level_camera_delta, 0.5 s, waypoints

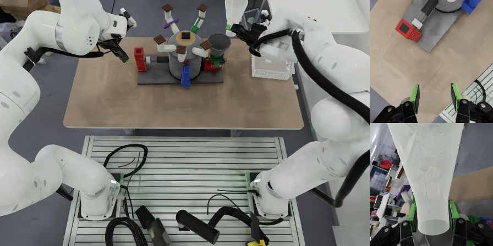R 226 750 829, -66 31 69, 60 76 23, 46. L -245 706 626, 12 96 23, 69 9 -72, 50. Camera 1009, 2 91 43, 100 -2 0

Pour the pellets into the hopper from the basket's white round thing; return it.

R569506497454504538460 L587526445514464521499
